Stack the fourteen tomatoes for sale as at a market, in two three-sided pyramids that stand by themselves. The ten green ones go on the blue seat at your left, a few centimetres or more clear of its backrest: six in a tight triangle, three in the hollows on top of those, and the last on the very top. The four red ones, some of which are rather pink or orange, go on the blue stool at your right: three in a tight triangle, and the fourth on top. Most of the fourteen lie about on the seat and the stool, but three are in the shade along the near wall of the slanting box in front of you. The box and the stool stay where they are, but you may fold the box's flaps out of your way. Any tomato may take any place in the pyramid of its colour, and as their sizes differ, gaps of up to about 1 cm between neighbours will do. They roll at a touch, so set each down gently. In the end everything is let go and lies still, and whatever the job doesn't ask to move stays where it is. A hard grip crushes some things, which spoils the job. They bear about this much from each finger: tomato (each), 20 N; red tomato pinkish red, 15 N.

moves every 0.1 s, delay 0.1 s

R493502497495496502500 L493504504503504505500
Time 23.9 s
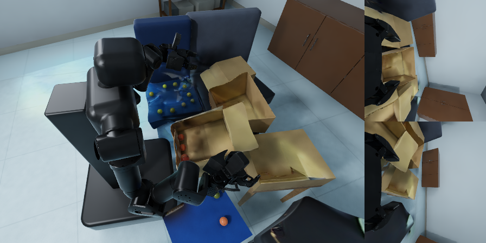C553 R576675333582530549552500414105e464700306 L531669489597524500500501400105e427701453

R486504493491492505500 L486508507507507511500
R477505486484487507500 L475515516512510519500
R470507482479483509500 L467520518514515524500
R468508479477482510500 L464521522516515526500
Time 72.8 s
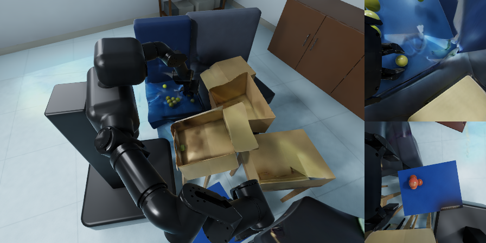C553 R557727287500600500469500595105e507616271 L518776524507594533598500479040e482648477

L500500501500500500495e496499505
L497491497500499500495e499487507
L495483494499498499500
L480477488493494500506
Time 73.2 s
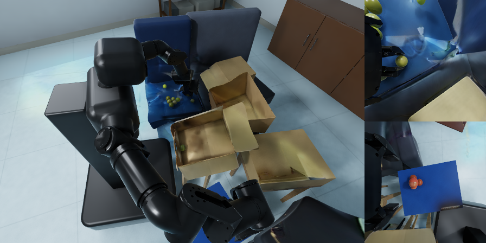C553 R557727287500600500469500595105e507616271 L517774523507594533598500479034e481644479

L461475487489489501500
L449477486487486501500
L448479482486486501500
L446482483486487501500
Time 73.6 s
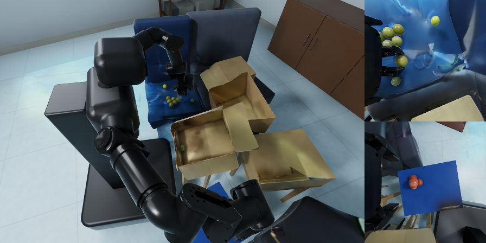C553 R557727287500600500469500595105e507616271 L502764516503598518600498496034e476629486

L447485483486487501500
L458493487490490501500
L471500492494494501500
L486502495497497500500
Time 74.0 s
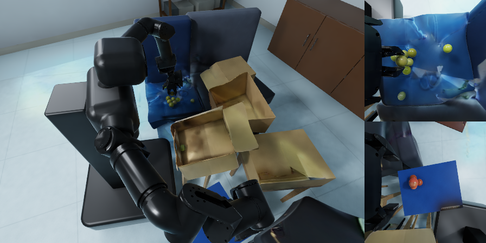C553 R557727287500600500469500595105e507616271 L484760510500600501599500512034e466621494

L494501500
hold
hold
hold
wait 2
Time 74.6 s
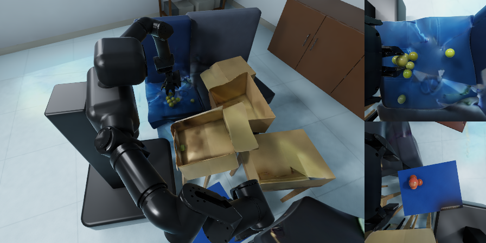C553 R557727287500600500469500595105e507616271 L481760509500600500599500514034e465621496

hold
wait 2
L500507499
L501514499
L502517498
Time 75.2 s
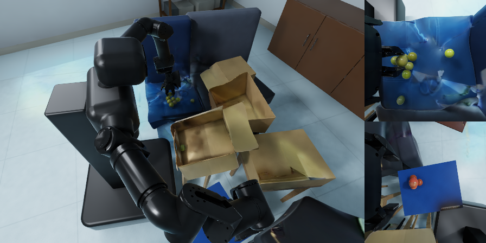C553 R557727287500600500469500595105e507616271 L481762510500600500599500514034e465622496

L503516498
L502512498
L502508498
L503504498499501500514
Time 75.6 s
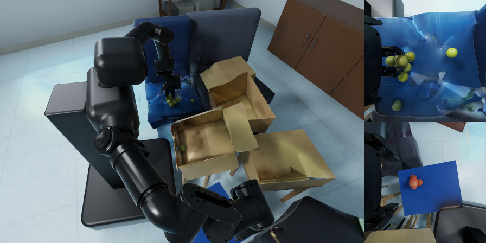C553 R557727287500600500469500595105e507616271 L480767510499600500599500514034e466627495

L503501498499501500512
L503499498500500500508
L503497497
L503483497
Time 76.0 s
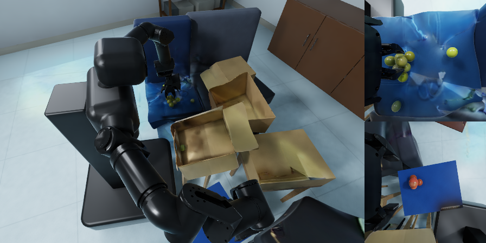C553 R557727287500600500469500595105e507616271 L481768510499600500599501514045e466627495

L502471499
L519470499502503500507
L535475496504505500507
L557488492506506499505
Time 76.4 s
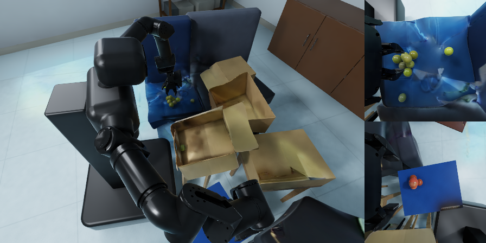C553 R557727287500600500469500595105e507616271 L485758509499600502599501512049e467620493

L568501490507507500500
L572512489507509500500
L571518491507509499500
L554521493505506499500
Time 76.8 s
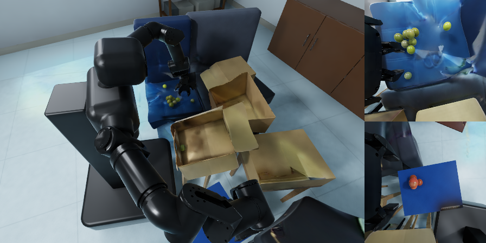C553 R557727287500600500469500595105e507616271 L511759507499599513600501501052e478624484

L539521495503504499500
L518513497
L508504496
L503500497
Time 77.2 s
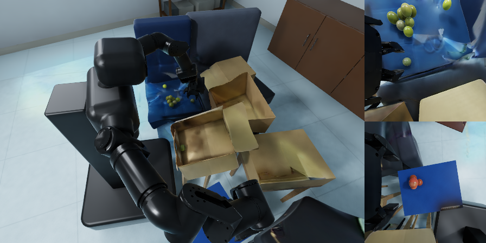C553 R557727287500600500469500595105e507616271 L524765506501598517600500496052e483635478

L502501496
L502501496
L502501496
L501500497
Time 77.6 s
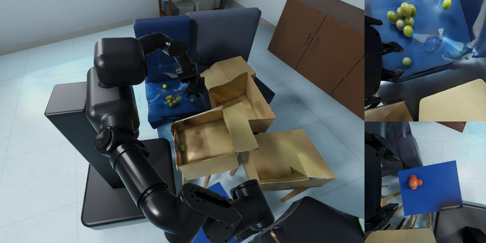C553 R557727287500600500469500595105e507616271 L524765506501598517600500496052e483635478

L501500498
hold
hold
hold
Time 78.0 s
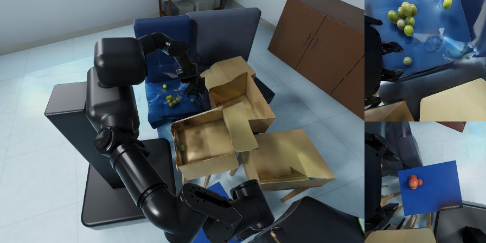C553 R557727287500600500469500595105e507616271 L524765506501599517600500496052e483635478

hold
L500508501
L500516501
L498523502
L499524503
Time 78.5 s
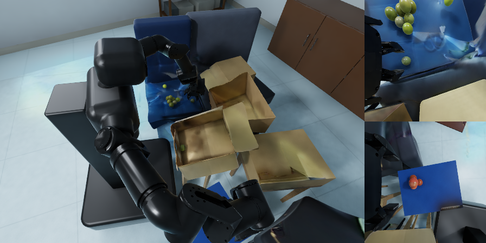C553 R557727287500600500469500595105e507616271 L524769506501599517600500496052e483639477

L500519504
L500513503
L501506502501500500475
L500502500501500500475
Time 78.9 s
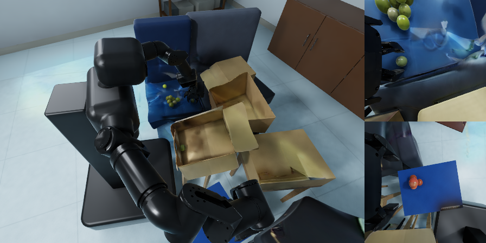C553 R557727287500600500469500595105e507616271 L524776507500599517600500496048e482648476

L501499500500500500483
L500499501500500500495
L498490499499499500500
L496481498
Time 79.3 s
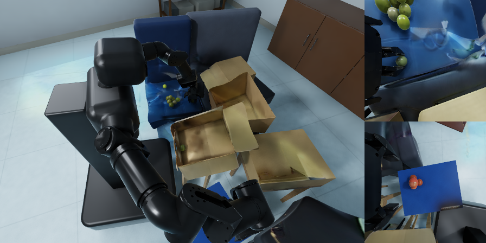C553 R557727287500600500469500595105e507616271 L524775506500599517600501496032e482646477

L477475500495492499506
L457475499490487498500
L443478501488484499500
L441480497486484499500
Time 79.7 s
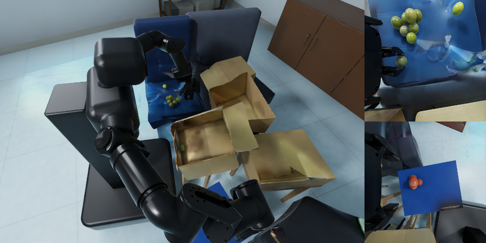C553 R557727287500600500469500595105e507616271 L514766505501600507600498509032e477633485

L440483496486484498500e455475537
L439486496486484498500
L453494495489488499500
L467501497493492500500
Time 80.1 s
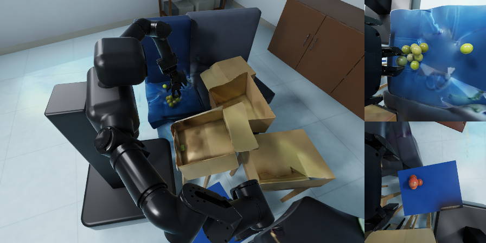C553 R557727287500600500469500595105e507616271 L490760503505599488595499531032e461624498

L485501498497496500500
L493500501
L499499501
L498500501
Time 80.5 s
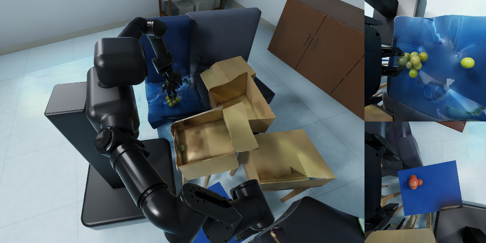C553 R557727287500600500469500595105e507616271 L485760502506598483593500536032e456623501

L497501501
L497501502
L498500501
hold
hold
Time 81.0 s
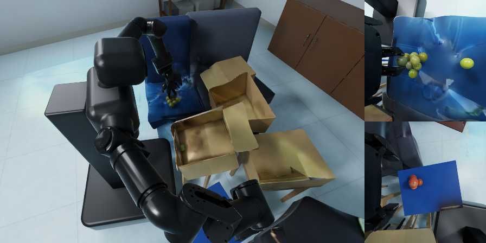C553 R557727287500600500469500595105e507616271 L484760502506598484593501536032e456624501

hold
L500507498
L500515496
L502517495
L504516495
L505511496
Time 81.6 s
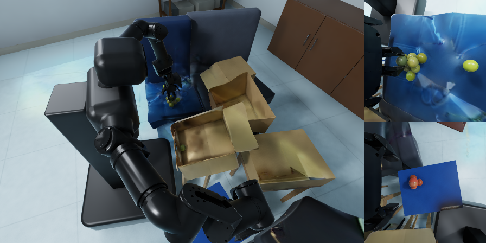C553 R557727287500600500469500595105e507616271 L484766502505599484593501536032e457628500

L504507497
L504503498500500499514
L503501498500500499512
L502499498499501499508
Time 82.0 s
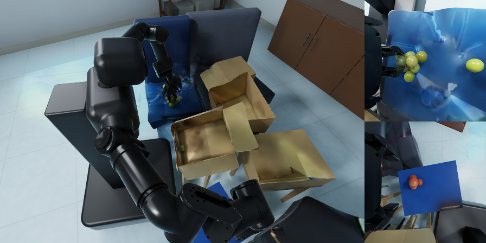C553 R557727287500600500469500595105e507616271 L484768501506599484593500537038e458630500

L502497498
L501486501
L499476504
L494472516503496502500
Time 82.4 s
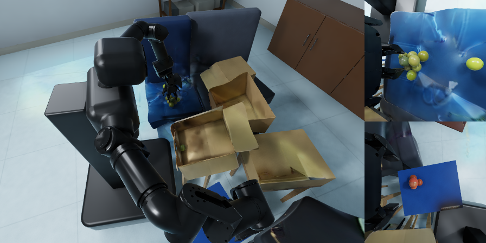C553 R557727287500600500469500595105e507616271 L485764501507598483593500536043e457627500

L490473526505493504500
L486484542507489505510
L482495554509485506510
L479503560511484507507
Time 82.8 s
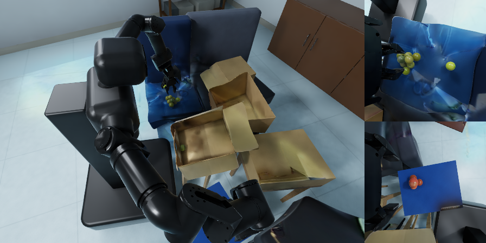C553 R557727287500600500469500595105e507616271 L481756514502600492588502548048e453620502

L480508559511484507500
L481513556510484507500
L484515555510485506500
L489516541508489504500
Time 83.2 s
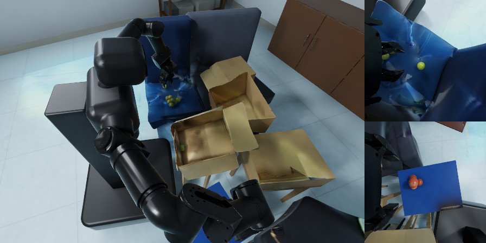C553 R557727287500600500469500595105e507616271 L472760538492599506574502568052e453627502

L491516528505493503500
L497509512502497502500
L502503504
L504500499
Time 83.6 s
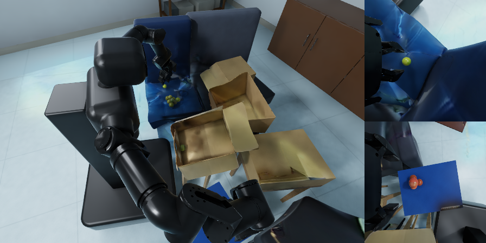C553 R557727287500600500469500595105e507616271 L468765548487598512567500574052e454636502

L502500499
L502500499
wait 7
L499508500
L498516501
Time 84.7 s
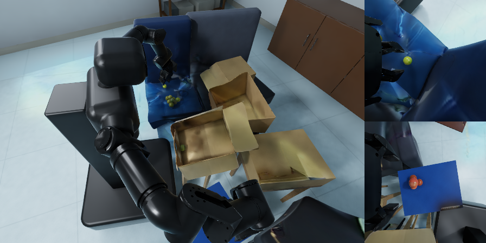C553 R557727287500600500469500595105e507616271 L469765548487598512567500574052e454637501

L496522501
L496524502
L497519502
L497514502
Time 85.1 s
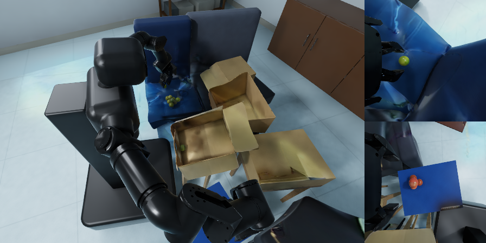C553 R557727287500600500469500595105e507616271 L468773549487598512567500574052e455645500

L499506502500500499475
L499502500500500500475
L499500501500499500483
L499499501500499500495
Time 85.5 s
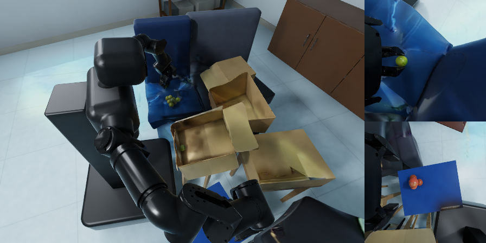C553 R557727287500600500469500595105e507616271 L468776549487599511568500574033e454648499

L501488497500497499495
L503477494500494499495
L511472483500482497506
L517473470499470496500
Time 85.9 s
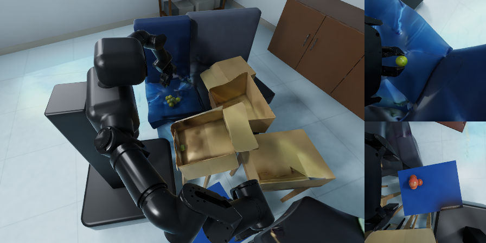C553 R557727287500600500469500595105e507616271 L470770547488599511561499580033e454641500

L522479460498468495500
L527483457498469494500
L525487456498468494500
L526489457499468494500
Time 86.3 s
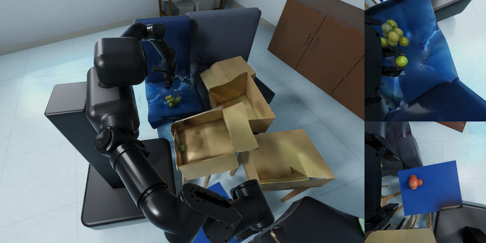C553 R557727287500600500469500595105e507616271 L478762532491600505517497599033e454632502

L525492455498468494500
L525494455498468494500
L519500464498475496500e498501501
L516505471498483497500e502504499
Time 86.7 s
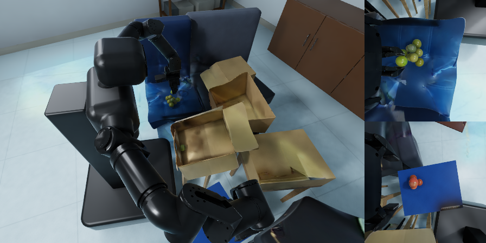C553 R557727287500600500469500595105e507616271 L488759514498600501470499595033e451630503

L506505486500492499500
L501502495
hold
hold
